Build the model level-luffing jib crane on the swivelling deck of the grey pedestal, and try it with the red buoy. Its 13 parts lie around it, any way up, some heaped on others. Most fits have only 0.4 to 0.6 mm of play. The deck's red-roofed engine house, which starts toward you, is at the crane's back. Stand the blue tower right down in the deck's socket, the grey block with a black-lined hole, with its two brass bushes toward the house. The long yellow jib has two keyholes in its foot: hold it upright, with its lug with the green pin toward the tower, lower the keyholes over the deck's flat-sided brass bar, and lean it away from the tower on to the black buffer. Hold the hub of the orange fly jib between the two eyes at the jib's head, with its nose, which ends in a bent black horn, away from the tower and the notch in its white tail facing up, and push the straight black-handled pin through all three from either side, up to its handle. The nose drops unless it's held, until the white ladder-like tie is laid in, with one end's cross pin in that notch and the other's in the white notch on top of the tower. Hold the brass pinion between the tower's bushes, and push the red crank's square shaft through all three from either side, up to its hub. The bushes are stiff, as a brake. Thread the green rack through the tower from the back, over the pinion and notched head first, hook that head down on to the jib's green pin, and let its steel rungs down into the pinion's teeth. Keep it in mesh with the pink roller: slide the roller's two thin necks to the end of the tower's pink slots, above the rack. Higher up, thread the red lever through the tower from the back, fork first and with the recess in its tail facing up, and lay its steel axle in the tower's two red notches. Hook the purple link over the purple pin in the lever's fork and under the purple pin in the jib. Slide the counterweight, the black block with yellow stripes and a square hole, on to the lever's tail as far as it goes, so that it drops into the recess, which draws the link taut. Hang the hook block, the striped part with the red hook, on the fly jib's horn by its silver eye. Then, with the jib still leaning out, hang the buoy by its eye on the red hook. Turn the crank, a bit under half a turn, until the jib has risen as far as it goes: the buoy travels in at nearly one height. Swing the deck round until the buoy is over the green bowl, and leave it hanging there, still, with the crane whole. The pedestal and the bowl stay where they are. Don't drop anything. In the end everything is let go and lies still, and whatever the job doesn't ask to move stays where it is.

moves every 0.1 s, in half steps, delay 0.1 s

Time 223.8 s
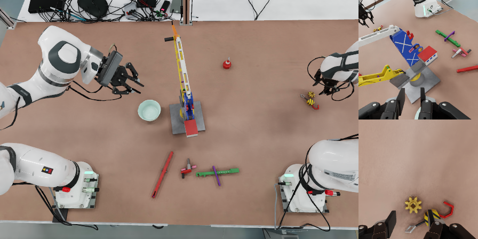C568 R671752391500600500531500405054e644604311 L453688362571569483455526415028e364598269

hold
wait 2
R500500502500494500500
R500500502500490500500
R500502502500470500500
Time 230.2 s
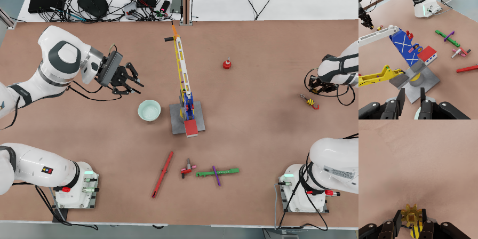C568 R668755391499600499590501455036e647606312 L453688362571569483454526415028e364598269

R366432450483486527490
R342438445481482535490
R328440441483480539490
R322444441485476542490
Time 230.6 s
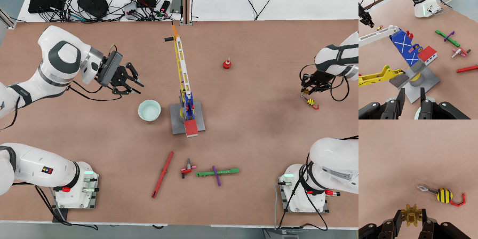C568 R648745384485598489591509460036e639601305 L453688362571569483454526415028e364598269

R316446443489476544490
R314450445491474546490
R312454446493474548490
R312458446496474552490
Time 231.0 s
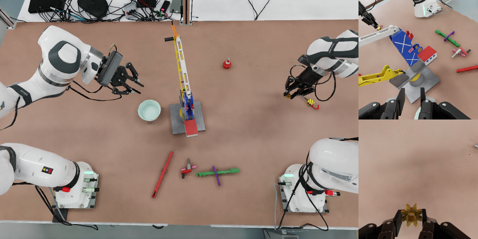C568 R620738375465591478591527468036e632599300 L453688362571569483454526415028e364598269

R312460444498474554490
R312460444500474556490
R312458442500476558490
R312454440502478560490
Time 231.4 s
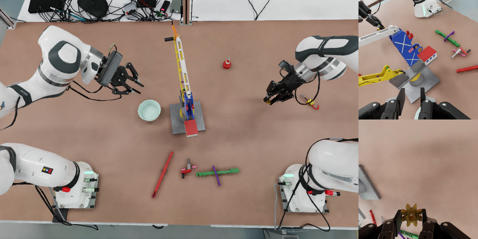C568 R592733365445578470584550477036e628599298 L453688362571569483454526415028e364598269

R312454438502480560490
R314454437504484562490
R314454435504486564490
R312456434506490568490
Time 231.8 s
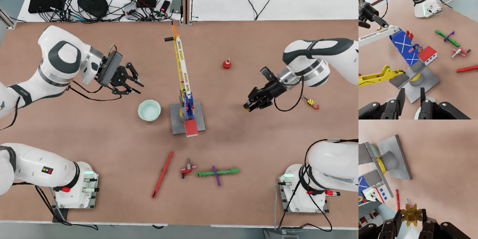C568 R564727354428560464568572484036e625599298 L453688362571569483454526415028e364598269

R312458434506494570490
R312460432506500572490
R314462431506504572490
R326466437508510568490
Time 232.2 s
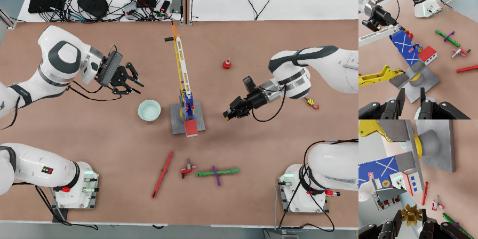C568 R538721342414537464543590489036e622600301 L453688362571569483454526415028e364598269

R336470443510516564490e489542604
R357478454512522556490e485546602
R375488462513526550490
R403496481513524538490
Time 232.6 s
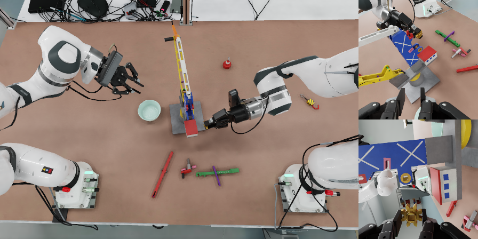C568 R515718331405514473516598494036e620603310 L453688362571569483454526415028e364598269

R424500498511524530490
R445498520507518522490
R457494533503514518490
R465490537500508514490
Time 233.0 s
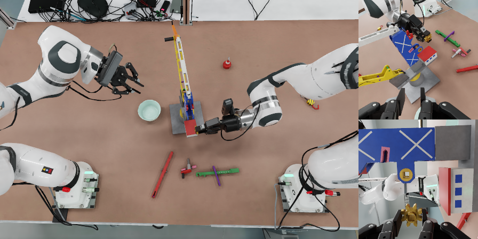C568 R507719327402505481505600499036e619607318 L453688362571569483454526415028e364598269

R469488535500506512490
R473490531500506510490
R477494527500506510490
R479496523500506508490
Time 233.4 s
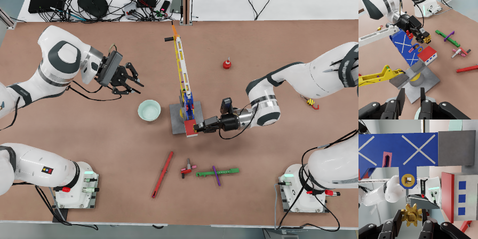C568 R506718329402503482504600499036e619608320 L453688362571569483454526415028e364598269

R479496523500506508490
R481496519498504508490
R484500510498502506490
R490502504
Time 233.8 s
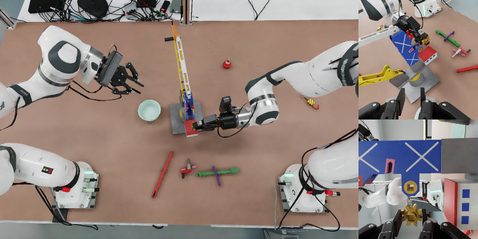C568 R504718331401501484501600500036e619609322 L453688362571569483454526415028e364598269

R494502500
hold
R502496498
R504496498
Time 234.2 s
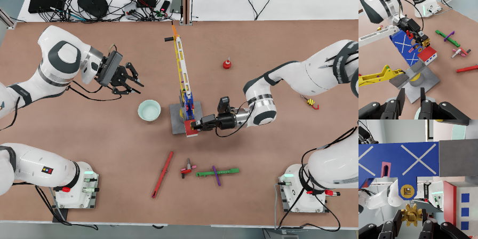C568 R503718332401499485499600499036e619612325 L453688362571569483454526415028e364598269

R504496498
R504496498
R504496498
R504496498
R504496498
R504496498
R504496498
R504496498
R504498496
R504500496
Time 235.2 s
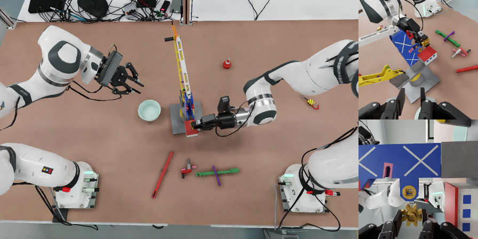C568 R503718332401499485499600500035e619611325 L453688362571569483454526415028e364598269

R504500494
R502502494
R500500496
hold
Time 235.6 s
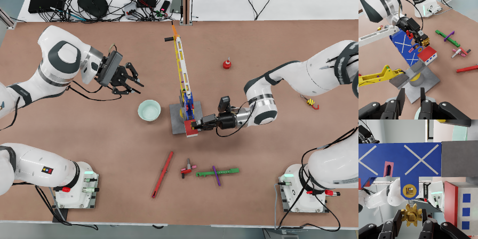C568 R503718332401500485500600500035e619611324 L453688362571569483454526415028e364598269

hold
hold
hold
R498498502500502502490
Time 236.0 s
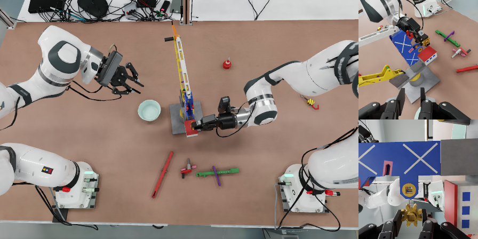C568 R503718331401500484500600499035e619611324 L453688362571569483454526415028e364598269

R498498504500504502490
R498500512500510500490
R497500518500516500490
R499502520500518500490
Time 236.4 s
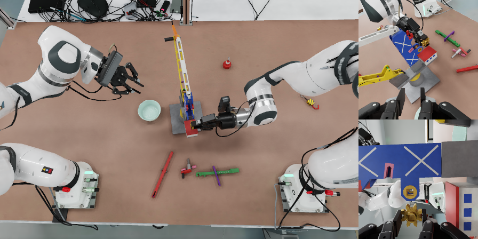C568 R502717333401499487500600498035e618611324 L453688362571569483454526415028e364598269

R501502520502518500490
R503504518504512500490
R502504514504508500490
R502502512506504500490
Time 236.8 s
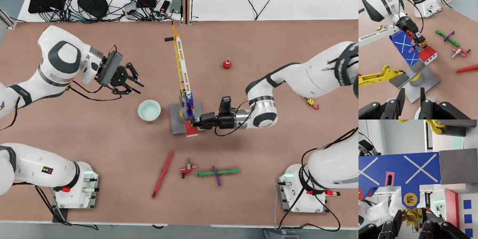C568 R502717336400500495500600496035e618610323 L453688362571569483454526415028e364598269

R500502512506502500490
R500504512506502500490
R500504512
R498504512
R496504512
R494504512
R492504510
